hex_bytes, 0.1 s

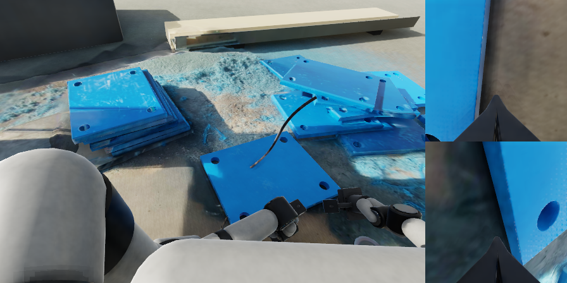R 484 711 382, -7 85 52, -9 -52 85, 0. L 217 711 280, 19 96 20, 49 9 -87, 0. Base. Camera 739, 2 72 69, 100 -3 0

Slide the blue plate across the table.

8237CE7E4800800800FFF7D58217EC800809800FFF8387EB800
